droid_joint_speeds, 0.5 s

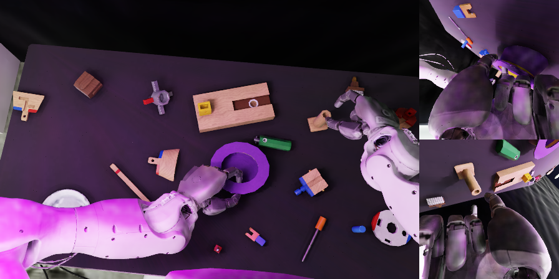R joints 58 -54 22 86 -83 -1 -28, 560 -222 111, 23 44 -87, -88 48 1, 34, tips -48 -74 199, -45 -117 200, -24 -78 97, -4 -79 90, 16 -86 80. L joints 73 -43 -26 108 -84 -38 -28, 356 -7 52, 3 -65 -76, 100 6 0, 23, tips -42 85 193, -43 119 195, -24 82 99, -5 83 92, 16 87 82. Camera 238 50 953, 26 3 -97, 11 -99 0

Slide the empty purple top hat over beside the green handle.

[0.00, 0.00, 0.00, 0.00, 0.00, 0.00, 0.00, 0.61, 0.000, 0.000, 0.000, 0.000, 0.000, 0.000, 0.000, 0.000, 0.000, 0.000, 0.000, 0.000, 0.000, 0.000, 0.000, -0.02, 0.06, 0.02, 0.00, -0.02, -0.06, -0.16, 1.00, 0.000, 0.000, 0.000, 0.000, 0.000, 0.000, 0.000, 0.000, 0.000, 0.000, 0.000, 0.000, 0.000, 0.000, 0.000]
